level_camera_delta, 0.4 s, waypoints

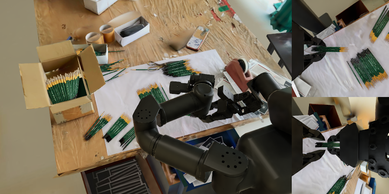R 259 1085 695, -73 67 14, 18 0 98, 38. L 219 1081 701, 0 100 0, 19 0 98, 20. Camera 1149, 0 81 59, 100 0 0

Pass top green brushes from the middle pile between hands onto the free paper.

R500499499500500500495 L500500500500500500498
